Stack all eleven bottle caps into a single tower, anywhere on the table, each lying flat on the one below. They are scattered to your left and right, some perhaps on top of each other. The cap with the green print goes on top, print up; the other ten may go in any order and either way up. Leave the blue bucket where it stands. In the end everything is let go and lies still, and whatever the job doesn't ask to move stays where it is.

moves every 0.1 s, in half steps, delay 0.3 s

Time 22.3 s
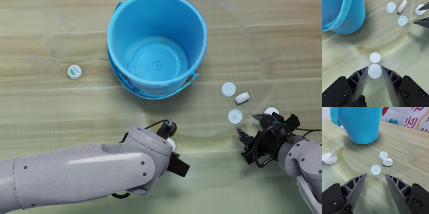C575 R546765314457571556579500561044e602702207 L500762293511597523589500454032e417691260

R487518518 L514506526
R488514516 L511506520
R490514515 L510510516e510490518
R490512513 L508510515e510488518
R492510513 L504508513
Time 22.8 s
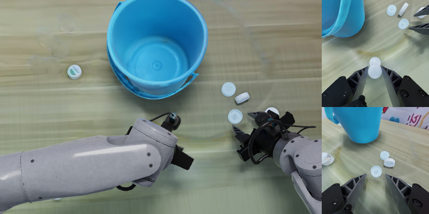C575 R544769316457571555579500561044e600704209 L502763297512597523589500455032e419692262

R492508511 L505506509
R493508509 L503506507
R493508509 L501506504
R493508509 L500506500
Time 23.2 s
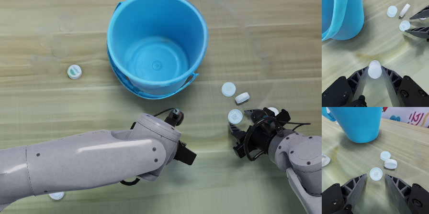C575 R543771318457571555579500561044e599706212 L504765300512597523589500454032e421691265

R495504507 L500506498
R497502506502502500494 L500504498500500500514
R497502504502502500494 L500504498500500500513
R496502501500500500488 L500504498500500500508e501492506
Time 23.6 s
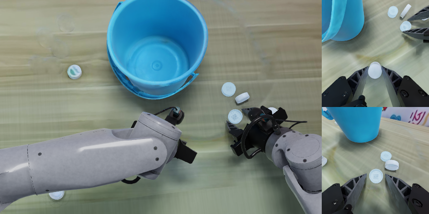C575 R542773319457571555579500561044e598707213 L504766300512596523589500454032e421691265

R498500500500500500488 Le501492506
R500500500500500500488
R500500500500500500488
R498500500500500500494
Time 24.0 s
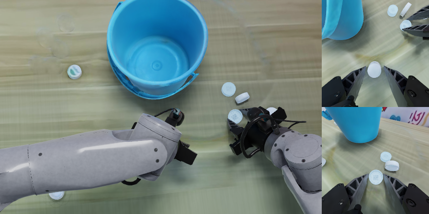C575 R542773320457571556579500561033e598708213 L504766300512597523589500455044e421690265

R498484500500500500494 L500482498498502500500
R498466500500500500494 L499462496498504502500
R492456497500500500504 L478458497498508502500
R485458492 L461466490495510503500
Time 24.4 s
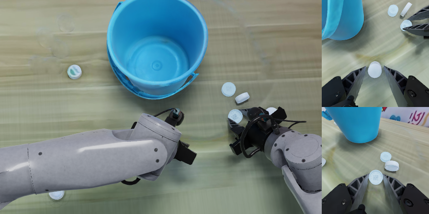C575 R542772320457571556579500561031e598707213 L504766299512597522589499454044e420689265

R474468482502498500500 L439482487495512505500
R465476477502496500500 L431492486495514505500
R464484473 L430500484493512505500e451456477
R458486472500496502500 L432502482493514505500e454454479
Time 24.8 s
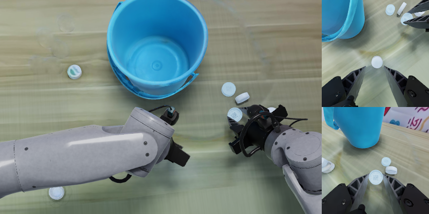C575 R539764318457571556579500561031e598707211 L497759297511598518585500447044e415684264

R452488467 L426504483495514507500
R449490464500496500500 L424506481495514507500
R445490462 L426506479493514507500
R447492462500496502500 L426506479493514507500e466456473
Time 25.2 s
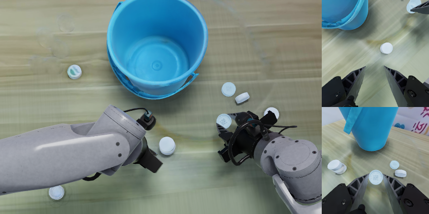C575 R532761312456571555578500563031e597706208 L483760293510599512579500439044e406676259

R445492462 L426506479493514507500e469448477
R449492464498496500500 L422506483495514509500
R450492467 L432506484495512507500
R459492474 L442504484495510505500
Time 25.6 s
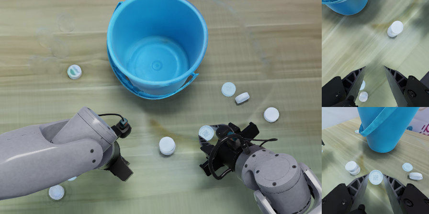C575 R521760305454571554576499565031e594707205 L469761289507600506571499430044e400670253

R467494479500498502500 L451502489497508506500
R480496487 L471500494
R485496492 L479500495499504504500
R485496490 L477502493497504504500e499470504
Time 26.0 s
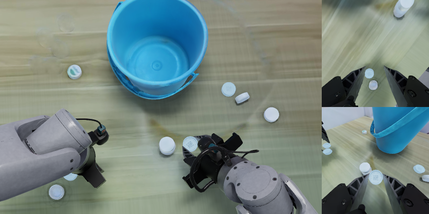C575 R514759300453571552575500566031e591708203 L459762286504600503566500425044e396662250

R483494490 L477502491498504502500e501466506
R485496492e504500503 L478500497
R489496494e505500505 L482500497500504502500
R491496495502498500500 L488500496e505478509
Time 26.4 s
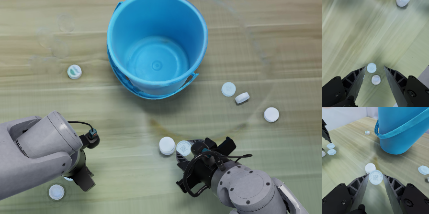C575 R511759298453571552574500567031e590708203 L454763284502600501564500423044e396658250

R490496497 L488500496500502502500e506472515
R493498495 L486498498
R493496495 L488500496498504502500
R492496497 L494500497e508478513
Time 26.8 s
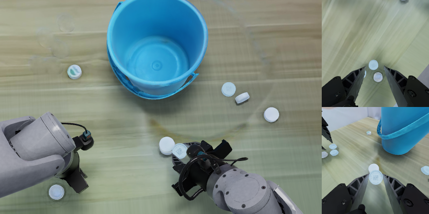C575 R509759296452571552574501567031e591708203 L451763284501600501562500422044e396653250

R494498499 L494500501e508480513
L495498503
hold
hold
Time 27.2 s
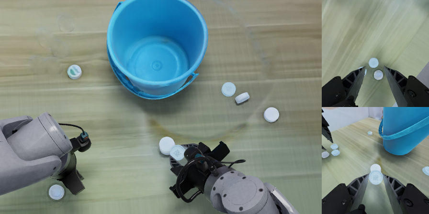C575 R508758295452571552574500567031e590708203 L450763283501600499561499421044e396650252

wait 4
R488504514 L500518500
R478508525 L500532502
R480504523 L496530497
R486506516 L498526498e518492529
R488510512 L498526498e522488531
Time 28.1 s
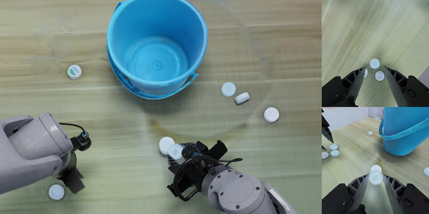C575 R506759297453571552574500567031e589710204 L449765284501600500561500421044e398650254

R490512511 L493520503
R493508509 L496516501
R493506505 L498514500
R495506503 L498514498
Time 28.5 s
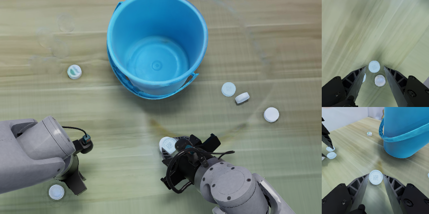C575 R503761300453571552574500567031e586713207 L449770284500600500561500421044e400650258

R498506502 L498514500e514494518
R498506500 L498514498e515492520
R498506500 L496510501
R500504500500498500514e507500507 L496506501500500502494
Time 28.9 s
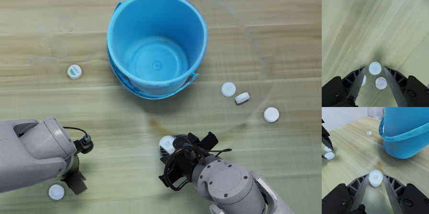C575 R503762301453571552574500567031e585714208 L450773283501600500561499421044e402651260

R500502500500498500514e509498507 L498504502500500502494
R502502500500498500509 L498502500500500500488
L498502498500500500488
L498502498500498500488
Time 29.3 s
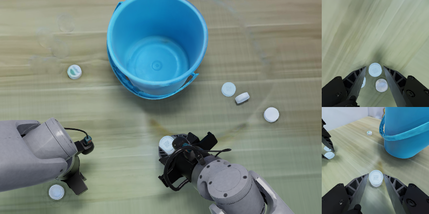C575 R502763301452571552574500567043e585714209 L449774284500600500561500421039e403650262

L500500498500498500488
L500500498500500500494
L500502498500500500494
R505482495 L500484498500500500494
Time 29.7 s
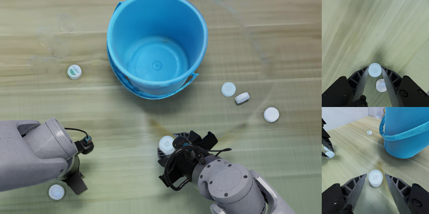C575 R502763301452571552574500568044e586713209 L449774284500600500561501421031e403650262

R512464490 L500466498500500500504
R527464492500502500500 L508458503
R543474496 L516460504500498500500
R560490505500502498500 L531466510500496498500
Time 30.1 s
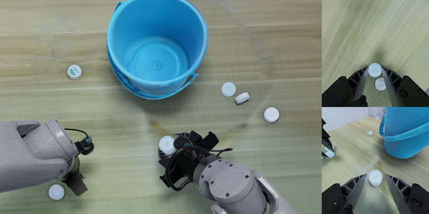C575 R503760300452571552573500568044e588712209 L449771283499600500561501421031e403649262

R569502510 L541474512e523478525
R567508512500504498500 L539480510500498500500e530478533
R567510512 L543484512502498502500
R569514512 L555486514502496500500
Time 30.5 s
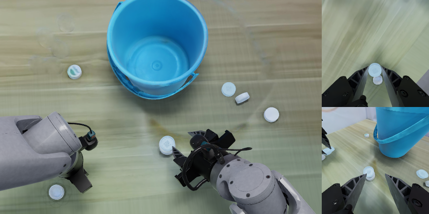C575 R514756302452570553574500567044e593708206 L455765284501600500564499423031e404645262

R573518514498502498500 L561488511500496498500
R573518514498504498500 L561490511500496498500
R574518517 L561492515500496500500e547494541
R573518514498504498500 L561492515500496500500e551494540
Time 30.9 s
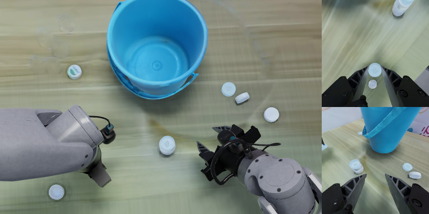C575 R527758305453570554576501566044e600703205 L465761286500600500566500425031e411643269

R573518514 L558490516502496500500
R573516514 L560490517
R572516516500504498500 L561492515500496500500
R572514516 L559492514500494500500
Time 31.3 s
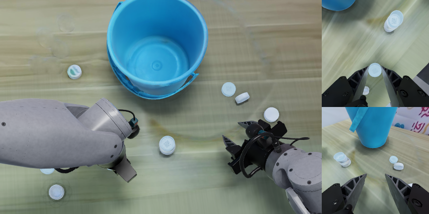C575 R541761309454570554577501564044e604698205 L476759289500600500569500428031e420643276

R565514511 L553492514
R557512512498502498500 L545494510502498498500
R545510509 L537496509
R525504506 L522498503500498500500
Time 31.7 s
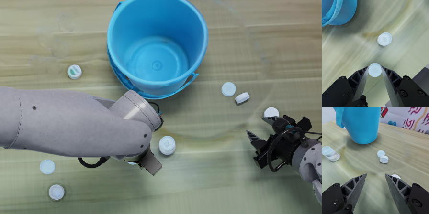C575 R555763312455570556578500563044e607695206 L488757291499600499572500430031e428643281

R522504503 L518498505
R522504503500502500500 L518498505
R524506503 L520498505500498498500
R516504502 L516500504
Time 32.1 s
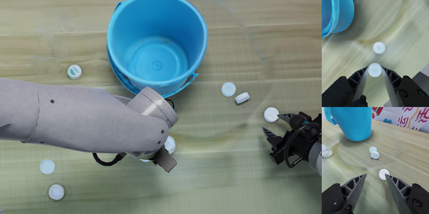C575 R561764314456570555578500562044e609694206 L493757292499600500573501431031e432643283

R514504502 L512500504
R512502502 L512500502
R512502502 L512500502
R512502502 L510500503500498500500
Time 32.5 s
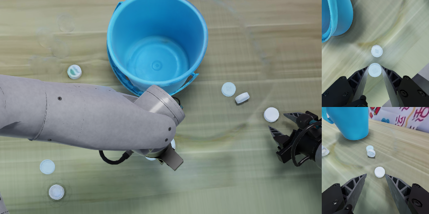C575 R565765315456570556579500561044e609693207 L496756293500600500573500432031e434643284

R512502502 L510498503
R508502501 L508500503
R504502501 L504500503
hold
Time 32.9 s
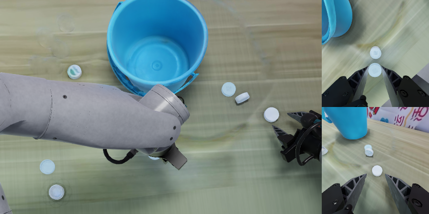C575 R567765315456570556579500561044e610693207 L497756293500600500574500432031e436644285

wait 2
R493512509 L514506514
R488520516 L525508524
R488518516 L523508520
R490516515 L516510512
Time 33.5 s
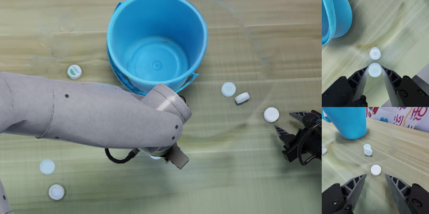C575 R567766315456571556579500561044e610693208 L498756294500600500574500433031e437644285

R490516513 L513512508
R492514511 L511510508
R493510509 L509508505
R495510507 L507508505
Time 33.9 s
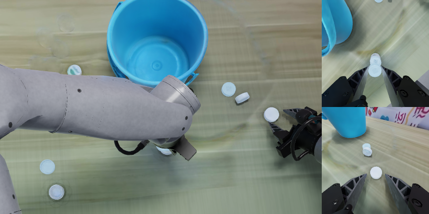C575 R565770318456571556579500562044e609696211 L502758299500600501574501433031e441646287

R495510507 L504508501
R495508507 L502506498
R493508507 L502508498
R495508505 L500506498
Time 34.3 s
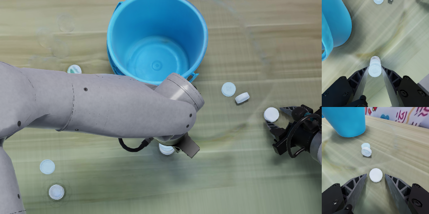C575 R564772320456571556579500562044e608698213 L503760300500600501574501433031e442648287

R498506502500502500494 L500504498498500500515
R500502502500502498494 L500504498500500500515
R498502500500500498488 L498504498500500500509
R496500499500500500488 Le506492501
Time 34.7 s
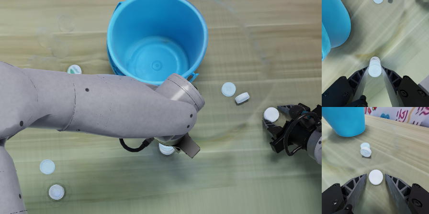C575 R563773321456571556579500561042e607699214 L504760300500600500574500433036e443648287

R496500499500500500488 Le508492501
R498500500500500500488
R498500500500500500494
R498500500500500500494
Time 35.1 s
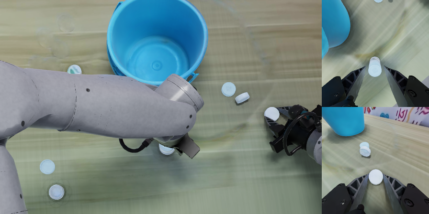C575 R563773321457571556579500561032e607699214 L503761300500600500574500433045e443648287

R498480500500500500494 L500480498
R498462500500500500504 L498460498500504498500
R487454494 L480460501504510499500
R476458486 L462468499505514497500
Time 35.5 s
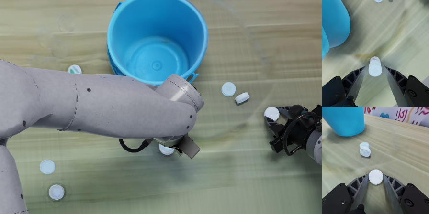C575 R563773321457571556579500561032e607699214 L503760299500600500574500433045e443647287

R461466478500496500500 L443486490503516496500
R453474475 L429498488505516495500
R464484481 L445502488503510496500
R459488478 L445504486500510498500
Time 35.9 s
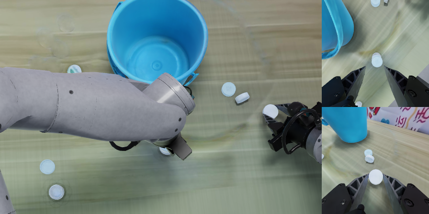C575 R558763320457571556579500562032e608697211 L497754299503600503567500425045e435642284

R451488475500498500500 L437508487503516496500
R459490478 L449508489501510496500
R460492480 L449508489501510496500
R449492475500498500500 L437508489503516496500e458482466
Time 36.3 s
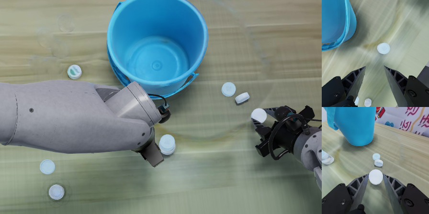C575 R550760315456571555578499563032e607698209 L485755296506600505558501418045e424641278

R460492480 L453506489500506498500e477480478
R462492480 L452506493502508498500
R453492475498498500500 L441510489503516494500
R438488469 L425512485503516494500
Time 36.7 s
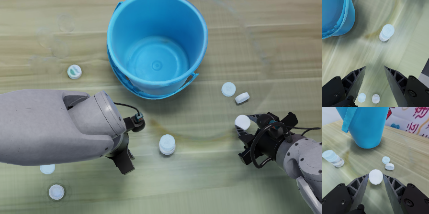C575 R543759312455571555577499564032e605699207 L477756294509599505551500414045e415639273

R439486473 L425510485503514494500
R456488482 L449506489501508496500
R456488482502498502500 L449508491501508496500
R451488479502496500500 L439510491503516494500
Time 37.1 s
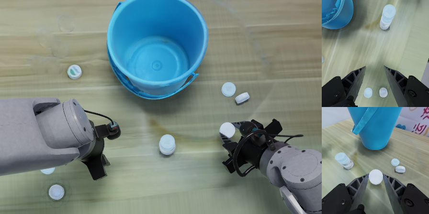C575 R532757306455572554576500565032e602701206 L463758292515599507539500408045e408636265

R452488479 L441510491502510498500e469502459
R452488481 L440508493503510496500e471504460
R451488479 L439508491501514494500
R451486479500498502500 L436510493501510496500
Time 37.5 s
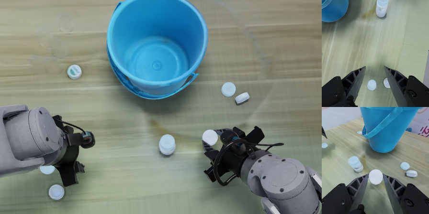C575 R523755302453571553575500566032e599703205 L453760290518598506530500405045e403635258

R460488484e491510507 L450508495502508498500
R479492493 L472504498
R483494493 L478502499500502498500
R483496492 L476504499501506496500
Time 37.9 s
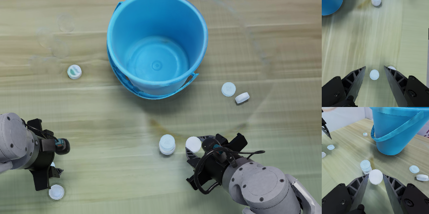C575 R515754299453571553575500566032e596705204 L443762288523597505521500402045e399635252

R479494491 L472506498
R483494493500498502500 L478504499500502500500
R486494496 L482502499500504500500
R490494497 L484502500e492506487
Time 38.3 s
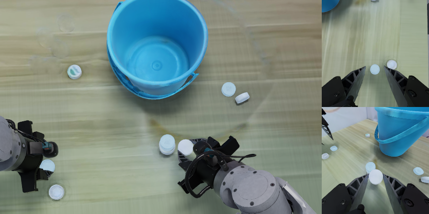C575 R511753297453571552574500567032e595706205 L438763287524597504517500402045e398634250

R490496497 L486502500500502498500e492506487
R490496497 L488502500
R490496497 L486502498500502500500
R492496499e505502509 L488502498
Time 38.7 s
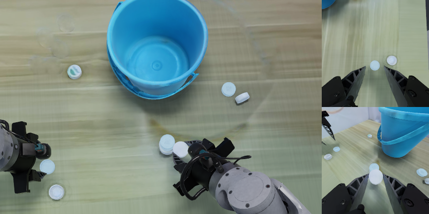C575 R509752296452571552574500568032e594707205 L436763287526597504515500401045e397635249

R496496499e507500509 L492500501
L496500499
hold
hold
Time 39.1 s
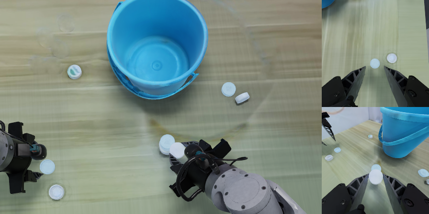C575 R508752295452571552574501567032e593708206 L434763286526597503513500401045e397635248

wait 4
R488504514 L504516501
R480508525 L508530501
R480508525 L508528499
R485510518 L508524499
R488512512 L508522501
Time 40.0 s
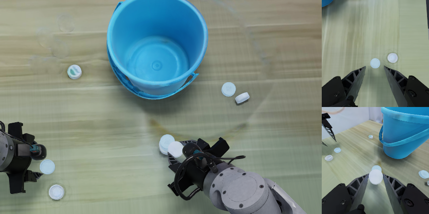C575 R506753297452571552574500568032e593709208 L434766286525597504514500401045e397636249

R490512511 L506520501
R493508509 L506516501
R495506507e504504517 L504512501
R495506503e506500515 L504512501
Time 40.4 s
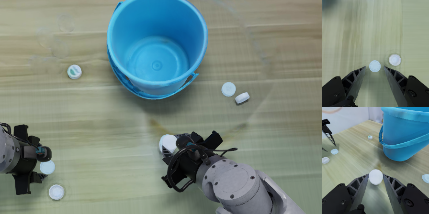C575 R503754300452571552574500568032e590712211 L435770286525597503514500401045e398639252

R500510502 L506512503
R502510500 L506512503
R502508500 L504510503
R502506500500500498514 L502506500500500500494
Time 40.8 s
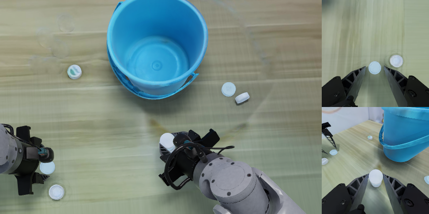C575 R502755301452571552574500567032e590712213 L436772286525597503514500401045e398641253

R500504500500500498513 L504502501500500500494
R502504502500500500508 L504502503502500500488
R502504502 L502502502502500500488
L502502498500500500488
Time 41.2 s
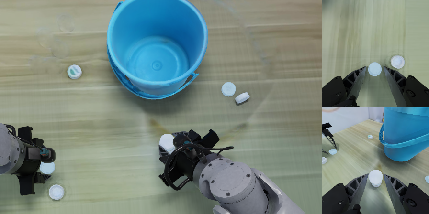C575 R502756301452571552574500568040e590712213 L436774286525597503514500401041e399642255

L502500498498500500488
L502500498498500500494
L502502498500500500494
L500502500500500500494
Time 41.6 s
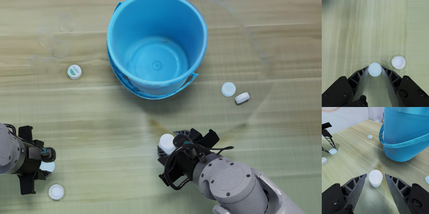C575 R503757301452571552574500568044e590712213 L436774287525597504514500401031e399642255

R505484495 L500482500500500500504
R509470491498500498500 L502460500
R515468494 L518450505502498500500
R520474503498498498500 L529452506502494500500
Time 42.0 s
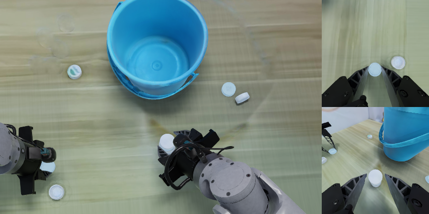C575 R503756301452571552574500568044e591712213 L436773287525597503514500401031e399641254

R531488512497498495500 L551460507500490498500
R539496526497498495500 L565468511500488498500
R536498527497498495500e531488535 L561476511502490498500
R542508534497498493500e534486543 L561480509500490500500e503510510
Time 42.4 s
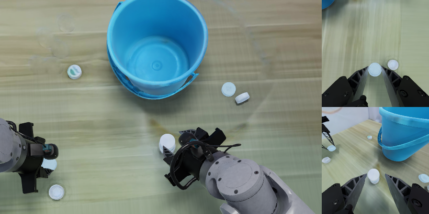C575 R507751301453573550573501568044e593711214 L442764287525597504519500402031e398637251

R549514541497496492500 L568484506498488500500
R549518541495498491500 L574484509500490498500
R548518543495498491500 L572486504500490498500
R548518543495498493500e533476549 L574486507500490498500
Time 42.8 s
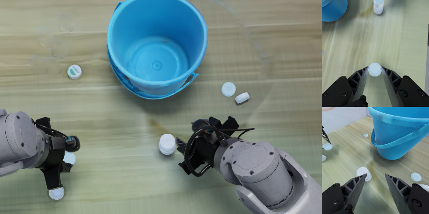C575 R513752306453575546572501570044e598709220 L452759289524597507527500404031e399637253

R550516546497498492500e535472552 L572486504500490500500
R552518546497498490500 L572486506500490500500
R548518543495496491500 L576484505500490498500
R547518541495498493500 L572486504500490500500e521528533
